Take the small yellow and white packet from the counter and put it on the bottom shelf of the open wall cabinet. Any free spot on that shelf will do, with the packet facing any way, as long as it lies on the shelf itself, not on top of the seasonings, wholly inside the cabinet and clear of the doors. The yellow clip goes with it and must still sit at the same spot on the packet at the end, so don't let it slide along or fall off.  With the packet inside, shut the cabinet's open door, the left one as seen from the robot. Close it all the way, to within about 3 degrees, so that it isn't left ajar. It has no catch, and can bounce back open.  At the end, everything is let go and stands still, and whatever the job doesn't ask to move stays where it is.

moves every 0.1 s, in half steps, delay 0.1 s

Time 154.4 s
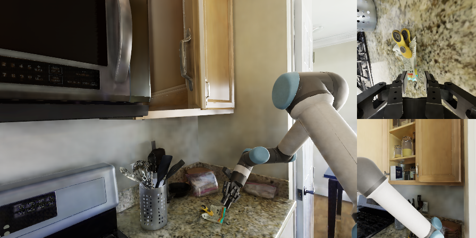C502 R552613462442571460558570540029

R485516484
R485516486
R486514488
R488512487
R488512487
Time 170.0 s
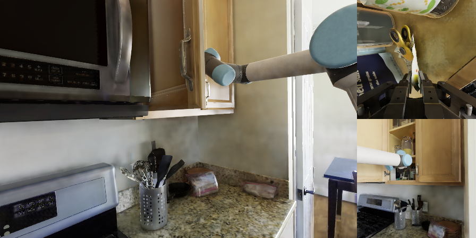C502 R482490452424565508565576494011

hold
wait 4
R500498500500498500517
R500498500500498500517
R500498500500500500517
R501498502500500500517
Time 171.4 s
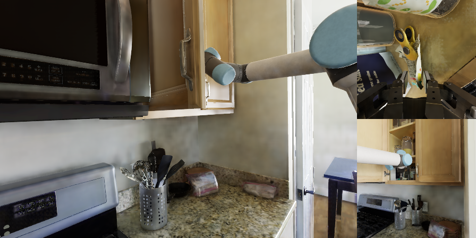C502 R482489452424565507565576494027

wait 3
R506494500
R515484500
R522476497
R529466497
R532460494
R532458494
R525466494
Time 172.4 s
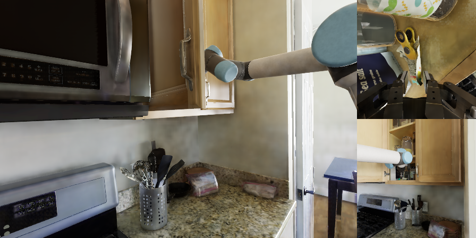C502 R486486452424565507565576494027

R518474497
R511482496
R507488496
R503490497
R503492497
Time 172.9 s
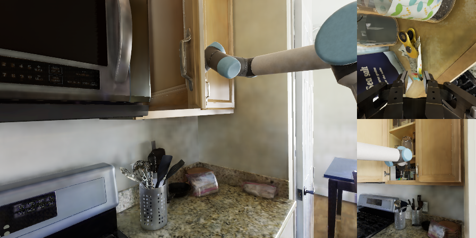C502 R488484452424565507565576494027

R501492497
R501494497
hold
hold
hold
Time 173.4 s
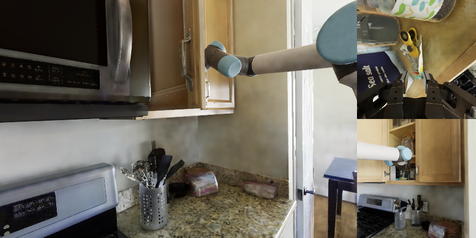C502 R488483451424565507565576494027

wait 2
R508502493502502506500
R516502485503504510500
R525504478506508513500
R529504472507508517500
R532506469508510519500
R534508467508510519500
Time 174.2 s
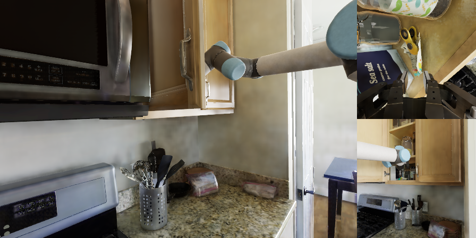C502 R491482449421560511560580495027

R533508465508510519500
R533510465508510519500
R531512463508510520473
R531512463509512522473
R528514462510512524473
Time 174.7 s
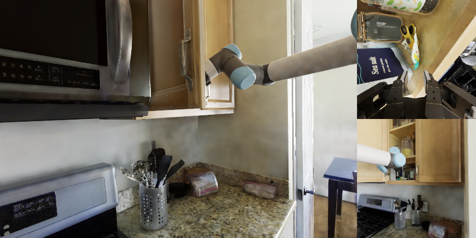C502 R496483444416551518551586496027

R528514462510514526490
R526516461510514526483
R523518459513514527500
R521520458513514527500
R521520458513514527500
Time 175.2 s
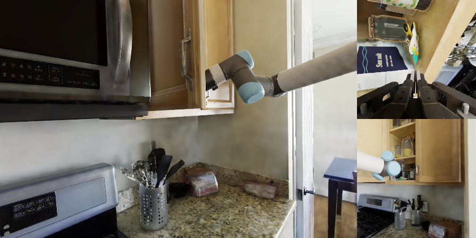C502 R499484439412539526540592497001

R518522457513514527500
R516522455511514528499
R515522454510512526499
R513522454510512526499
R512522452510512526499
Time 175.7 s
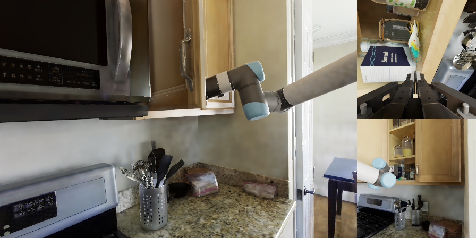C502 R503487432409522536525597502001

R512522452510512524499
R511524453510512524499
R511526453509512522499
R511526455508510520499
R511526455508510519499
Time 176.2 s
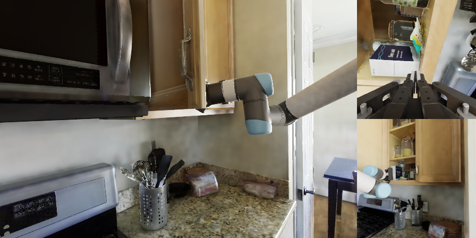C502 R505489425410508543512599506001

R511528455508508519499
R509528453507508517499
R509528453507508517499
R509526453505508517499
R509526453505508517499
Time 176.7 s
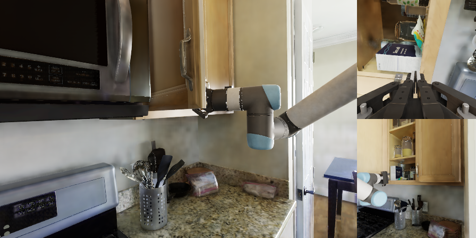C502 R506491420411499546504599510001

R509526453505508517499
R509526453505508517499
R509526453507508517499
R509526453507508517499
R506526452507508517499
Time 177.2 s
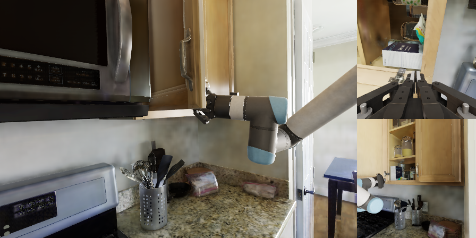C502 R508494412415488550494599515001

R506526452507508517499
R504526453505510517499
R504526453505510517499
R504526453505510517499
R502526451506508519499
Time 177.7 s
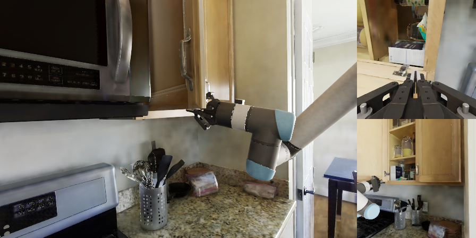C502 R509497406419478554486597519001

R502524451508508519499
R499524450508508519499
R500524452508508519499
R497526451508510519499
R495526451508510519499
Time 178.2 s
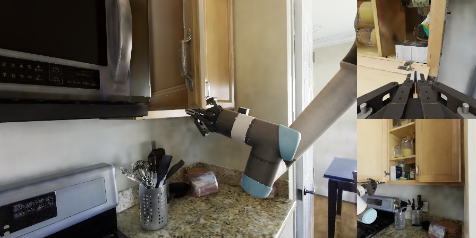C502 R510499399424467556477594525001

R494524452508510519499
R492522452508510519499
R488522454508510519499
R484522455508510519499
R482522455508510519499
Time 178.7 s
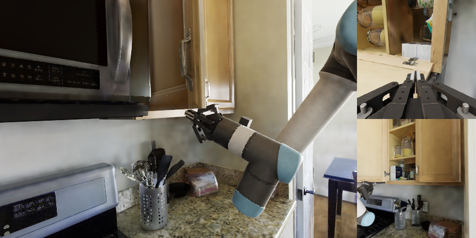C502 R509502392431457559470590530001

R480522456508510519499
R476522457510510518499
R474522458512512517499
R471522459513512515499
R471520461515512514499
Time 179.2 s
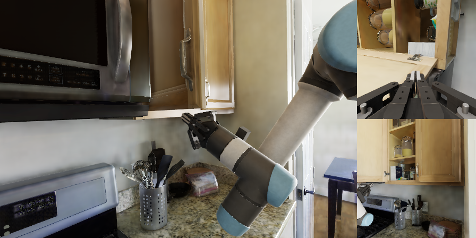C502 R506504386439448560463585537001

R467520462514514512499
R466518464514514512499
R464518465514514512499
R462516466514512510499
R461514468514512510499
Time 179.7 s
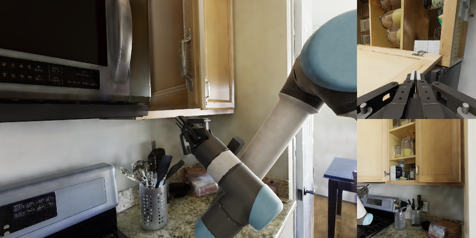C502 R501506381447440559461580546001

R461514468512512511499
R459512469512512511499
R459512469512512511499
R459508469512512511499
R457506469514512510499
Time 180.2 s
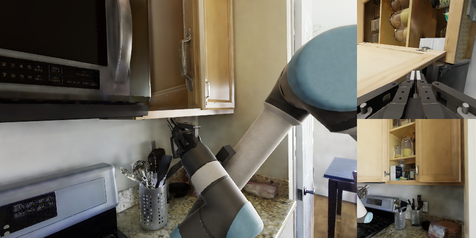C502 R495507376455432558459573554001

R458504471514512510499
R458504471511512509499
R458500471511510509499
R458498471511510507499
R458496471511510507499
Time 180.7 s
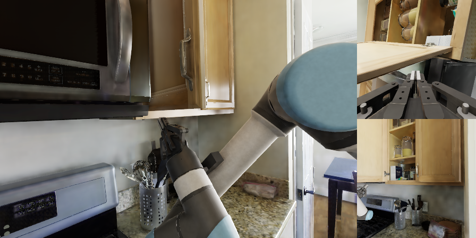C502 R489506373463426556459567562001

R458494473510510505499
R461488474510510505499
R463484476510512505499
R466478477510512505499
R468478478510512505499
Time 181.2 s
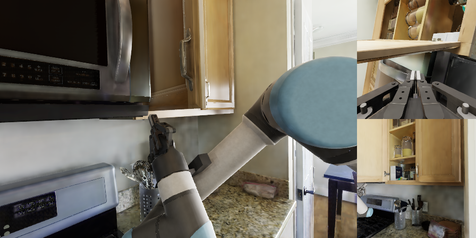C502 R483503369469421553460562568001

R474472483508512504499
R481468487507510502499
R487464491504510501499
R492462494503510501499
R494462495503510501499
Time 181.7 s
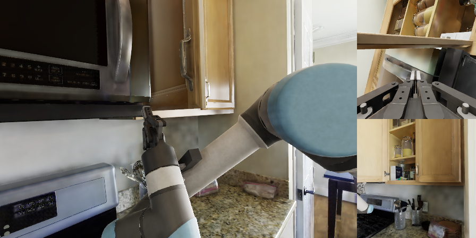C502 R481498368474419552463558572001

R499458496503510501499
R499468496502506499499
R501478497
R501488496
R501494496
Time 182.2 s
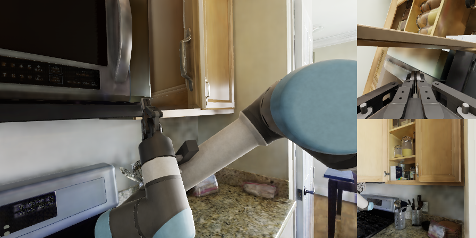C502 R480493368476418552466557574001

R499498496
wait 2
R511498501
R521498508
R533496513500498500499
R541496517
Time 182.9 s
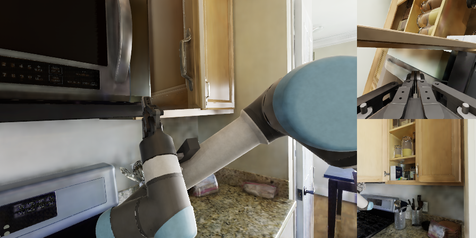C502 R482492367475418552466558574001

R544496520
R545496524501496502499
R547496523
R548496525
R546496526498496501499
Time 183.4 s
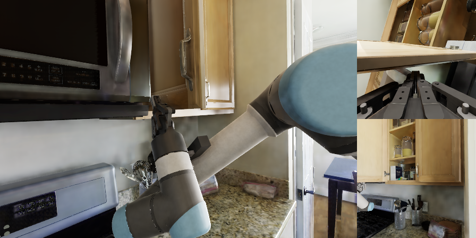C502 R488491370475418552465557574001

R546498528
R546498528500496500499
R547500530500496500499
R545500530501494502499
R544500533
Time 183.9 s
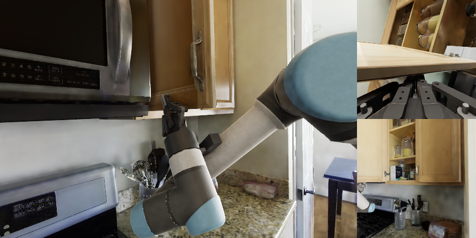C502 R494491373473418551463558573001

R544502533
R542502533500494500499
R542502533
R540502536500494500499
R540500536
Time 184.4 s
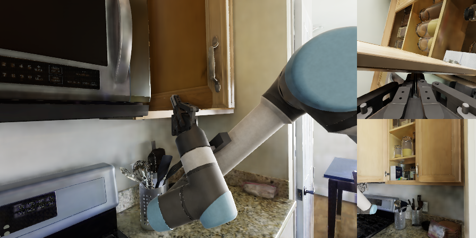C502 R500491377472418550461558572001

R539500538501494502499
R537500539
R537500539498494501499
R536502541
R536502541497494499499
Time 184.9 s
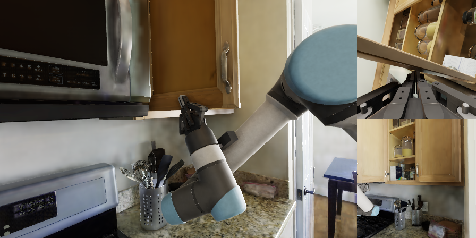C502 R505491382471418550459558570001

R534502542497494499499
R533502544495494497499
R531500545492496496499
R529500546492496496499
R527502546492496494499
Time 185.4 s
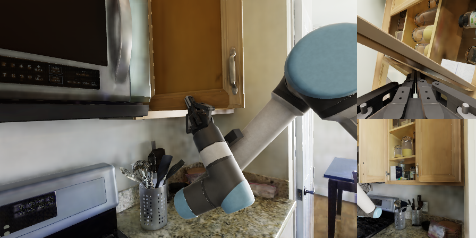C502 R510491389468420551457560568001

R525502547492496494499
R525502549492494494499
R524502549490494495499
R524502549490494495499
R522502550489494493499
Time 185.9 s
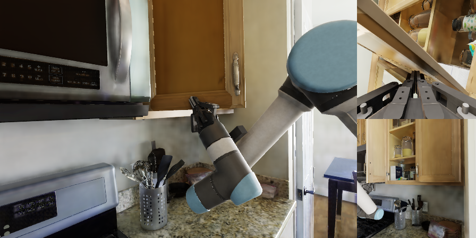C502 R514491395464423553457564564001

R520502550489496493499
R520502550489496493499
R516502552489496493499
R516502552487496491499
R515502554487494491499
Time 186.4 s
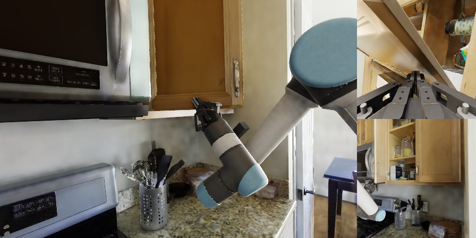C502 R516491402460427556458569559001

R514502552487494491499
R512502553489494491499
R510504553489494493499
R508504554489496493499
R508504554489496493499
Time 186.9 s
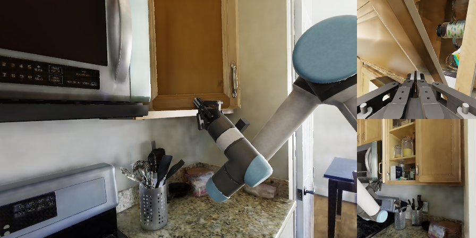C502 R518491410454433559459574553001

R506502555489496493499
R504502555489496491499
R503502556489494491499
R502502554489494491499
R500502554489494491499
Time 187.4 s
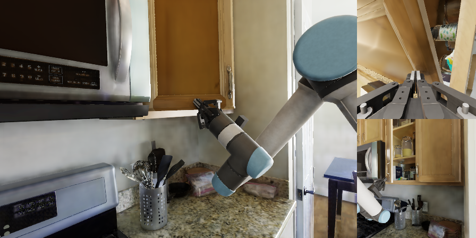C502 R518491417450439561461579548001

R500504554489496491499
R498504555489496491499
R498504553489496491499
R496502554489496493499
R493502552489494493499
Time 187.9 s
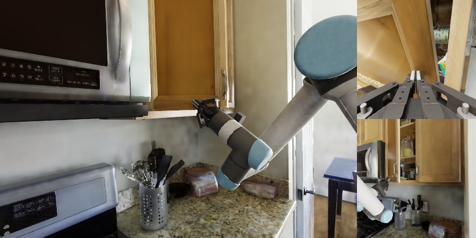C502 R517492425445445563464583542001

R491500553489494493499
R491500553489494493499
R489500554491496490499
R489500552491496490499
R487500552491496490499
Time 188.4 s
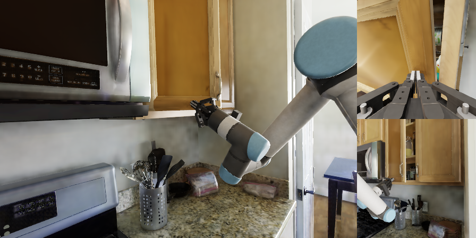C502 R516492432441451564467587536001

R488500548491496492499
R490498541492496494499
R490498536494496495499
R490498535494496495499
R489498533494498495499
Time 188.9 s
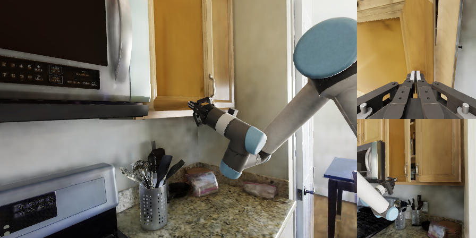C502 R513492437437456564470590532001

R489498531494498495499
R490500530494498495499
R492500528494498495499
R493498525496498495499
R493498523
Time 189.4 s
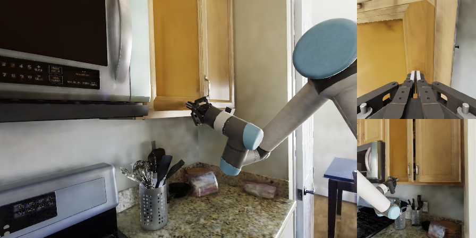C502 R511492441435460565472592528001

R494498521497498497499
R496498520
R495498518
R497500518497500499499
R496500516
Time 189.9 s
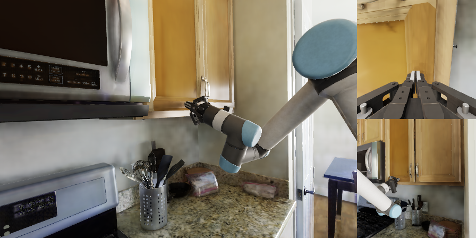C502 R510492443434462564473592527001

R496502516
R496502516497500499499
R496502516
R496504516
R496504516497500497499
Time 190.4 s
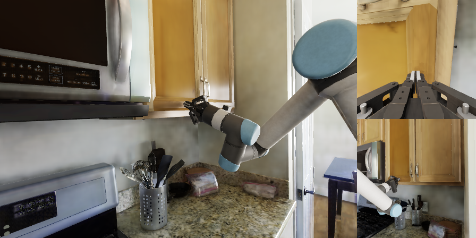C502 R509492444433463565473593526001

R498504515
R498504515
R498502515
R498500513497500499499
R498500513
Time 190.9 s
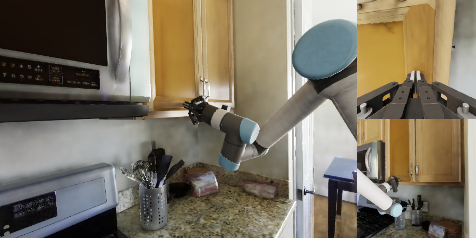C502 R509492446433464565474593525001

R498502513
R500500513
R501500510
R501502510
R502502508
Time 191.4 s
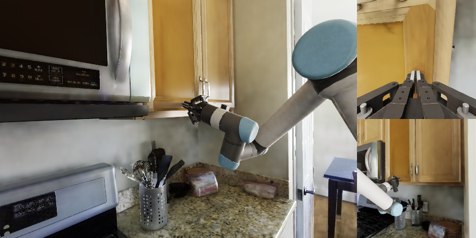C502 R508492447432465565475594524001

R502502508
R502504508
R502504506
R501502504
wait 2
R504490492500498500540
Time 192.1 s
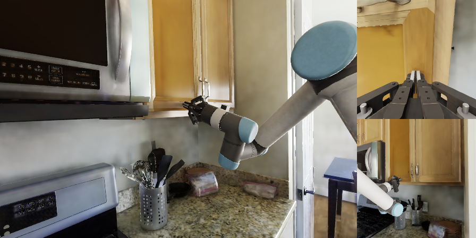C502 R509492448433465565475594524001

R511482488500498500540
R516472483500498500540
R521466479500500500540
R524462476500500500540
R523462474500500500540
